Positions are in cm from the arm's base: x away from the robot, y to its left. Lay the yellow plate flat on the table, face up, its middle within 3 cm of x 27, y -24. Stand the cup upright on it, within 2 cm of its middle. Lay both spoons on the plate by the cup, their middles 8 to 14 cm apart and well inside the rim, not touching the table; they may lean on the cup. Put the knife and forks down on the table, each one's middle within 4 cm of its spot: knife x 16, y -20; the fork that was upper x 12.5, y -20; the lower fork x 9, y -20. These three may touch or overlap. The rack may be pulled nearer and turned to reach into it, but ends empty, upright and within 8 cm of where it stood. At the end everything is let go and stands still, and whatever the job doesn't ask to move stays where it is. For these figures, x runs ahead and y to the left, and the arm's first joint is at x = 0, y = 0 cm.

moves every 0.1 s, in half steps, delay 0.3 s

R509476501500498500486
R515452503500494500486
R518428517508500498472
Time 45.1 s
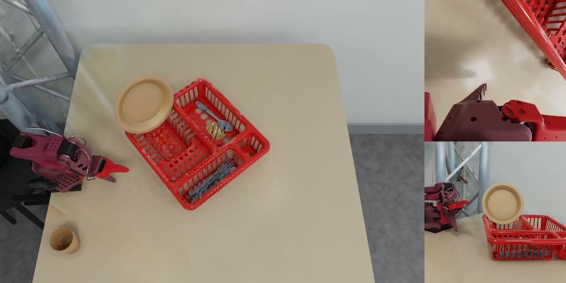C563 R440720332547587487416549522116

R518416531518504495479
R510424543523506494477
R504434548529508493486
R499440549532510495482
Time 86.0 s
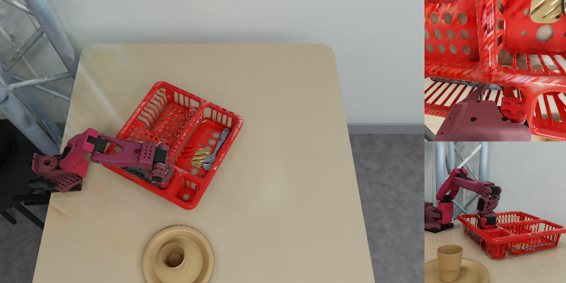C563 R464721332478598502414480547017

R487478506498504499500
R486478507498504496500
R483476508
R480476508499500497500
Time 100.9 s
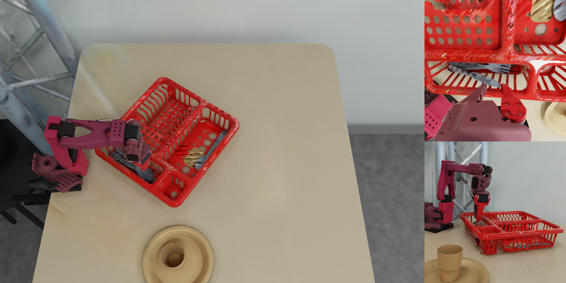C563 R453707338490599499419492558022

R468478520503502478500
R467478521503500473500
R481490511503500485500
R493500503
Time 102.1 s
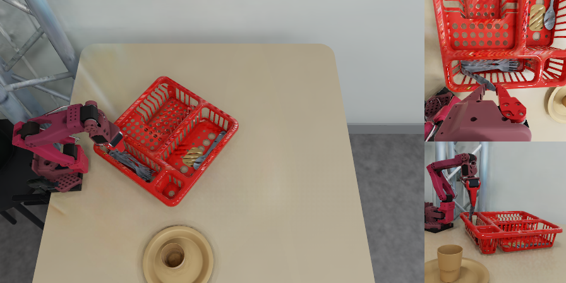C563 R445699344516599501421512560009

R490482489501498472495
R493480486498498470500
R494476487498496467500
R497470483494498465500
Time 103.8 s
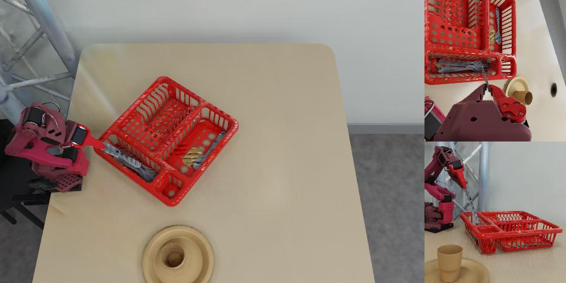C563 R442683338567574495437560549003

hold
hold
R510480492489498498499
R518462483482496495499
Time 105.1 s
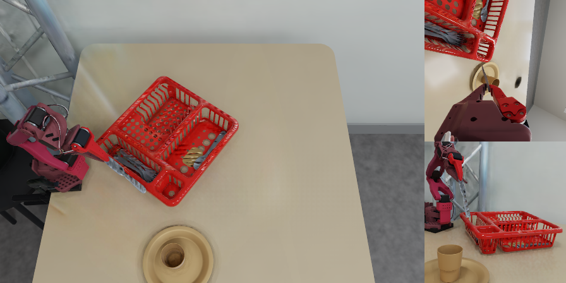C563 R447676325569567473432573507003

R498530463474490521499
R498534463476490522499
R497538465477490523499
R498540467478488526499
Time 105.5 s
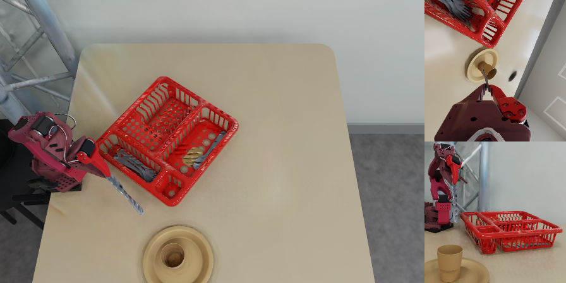C563 R448680317564566460424562482002

R498540467481486526499
R498544470481486526499
R498546474481484526499
R497548476484484525499
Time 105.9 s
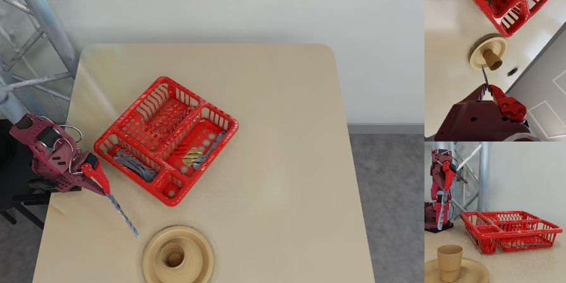C563 R448684311559566453419547465002

R498548477484484525499
R498552482485482526499
R497556483485482526499
R498558484485480526499
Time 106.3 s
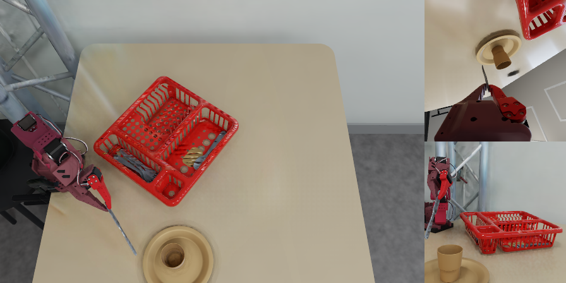C563 R448691305556564447419527447002

R497558486485480526499
R493570496492488519499
R491582503501494513499
R486580517505494511499
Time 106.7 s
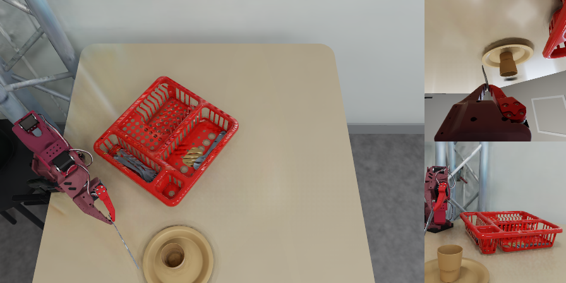C563 R448699301554563444426503433002

R484568528507494507499
R486552524507496507499
R487550523511496509499
R486554522512498510499
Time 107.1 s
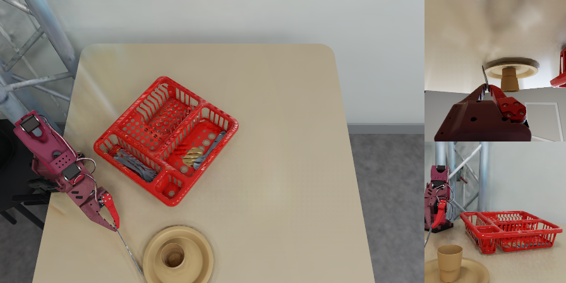C563 R447711301554561442428499431002

R485554523514498512499
R484552525513498513499
R486540522511498512499
R487538520514498512499
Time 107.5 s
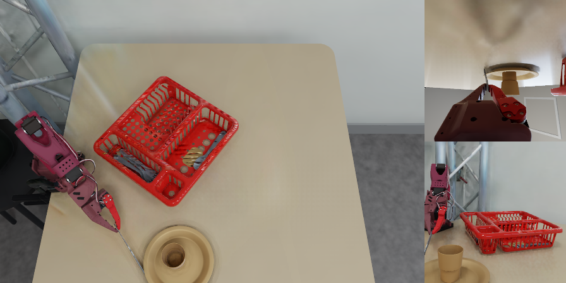C563 R447715301556558441428499431002

R490538519511498509500
R490538519511498509500
R490538519511498509500
R491536518511496509500
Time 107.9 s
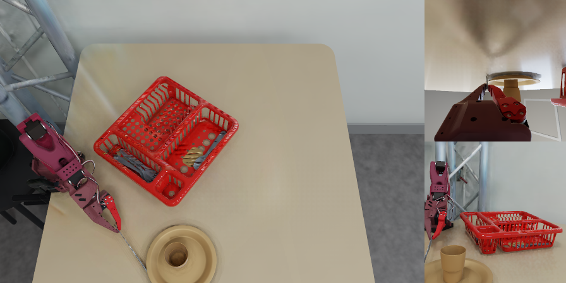C563 R447719302556558441428499431002

R491528518511498509516
R492522516511498509516
R494514513507498507512
R494512513507498507500
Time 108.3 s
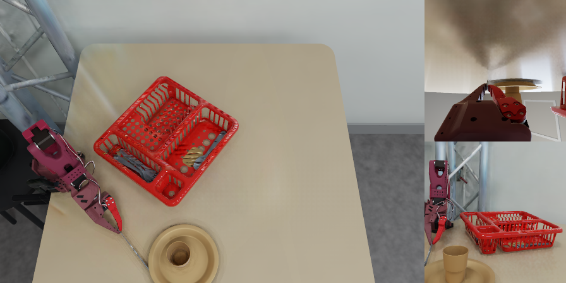C563 R446723303555561443428499430009

R495512511506498506500
R498510511505498503500
R496510509505498503500
R497506505
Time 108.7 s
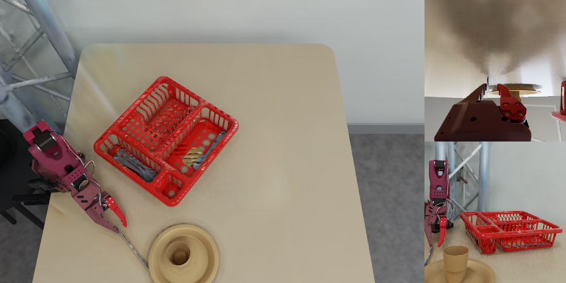C563 R445724303554563444428499430016

R498504503
hold
hold
hold
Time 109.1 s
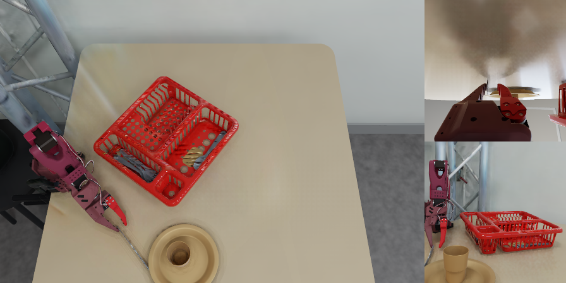C563 R445725304553565445429499430016

hold
R492478509502500501500
R483458518503502502500
R493454507496502495500
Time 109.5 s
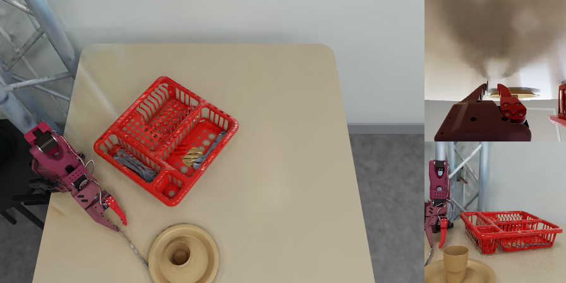C563 R445725304553565445429499430016

R501446513508506491493
R513432516519510486493
R523434515524514485500
R529448510523514487500
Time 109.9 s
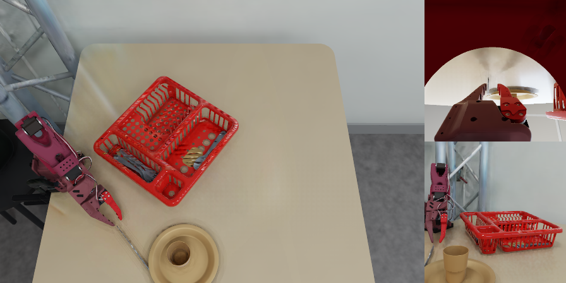C563 R442720309548574453427503431012

R523466515529516495500
R522470517530516498500
R522470517529518500492
R520472518528520501492
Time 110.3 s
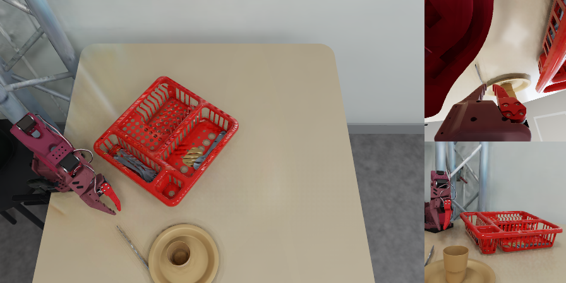C563 R446712312549578461422520441009

R520476518528522501500
R520478518527522503500
R517482518526522505500
R516484520524524504500
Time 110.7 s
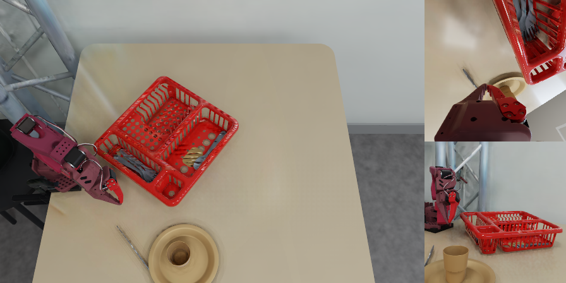C563 R450706317543587474413531462000

R513488520523526505500
R513492520522526507500
R513494520520528506500
R512496522519528508500
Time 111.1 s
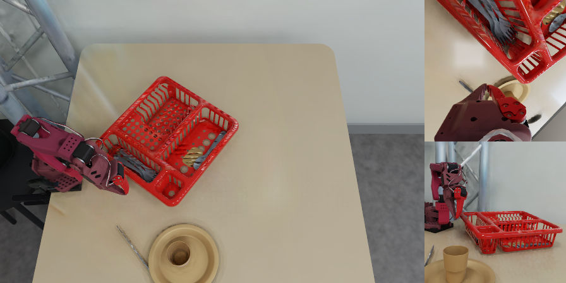C563 R453704321535592484407533485000

R509498523518528509500
R509500523517530511500
R509502523515530510500
R509504523512530510500
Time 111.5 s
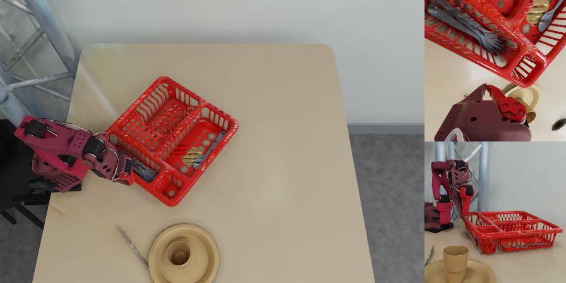C563 R455704326527596490404528507000

R508504524511530512500
R508504524510532511500
R509508523507532512500
R509510523506532513500
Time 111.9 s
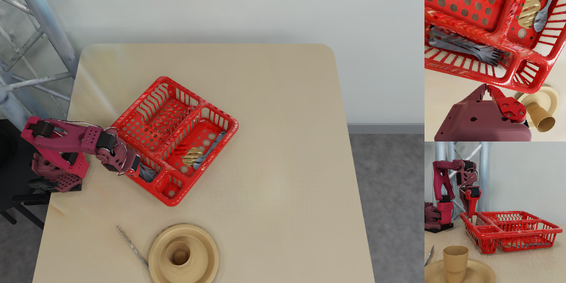C563 R457706331516599496408516535000

R510528518504528512500
R511546512503524509500
R515552495501512506500
R515552484
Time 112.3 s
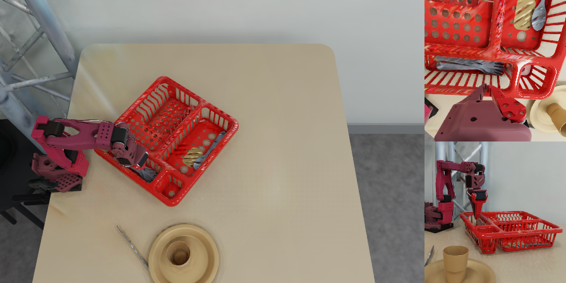C563 R458710335506600498416506553000

R525530476499498502500
R534508470500494500500
R546496470499490497500
R541496474498488499500
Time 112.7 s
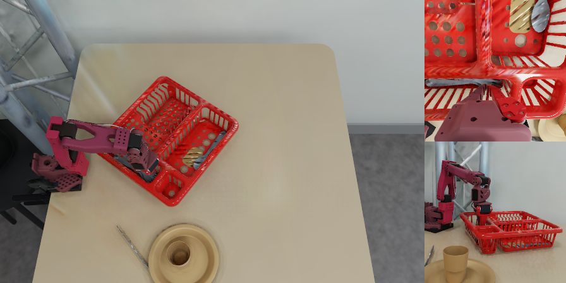C563 R463720334503600499417503555000

R525496483499492497500
R523496484499496497500
R524498482500494500500
R524498482499494497500
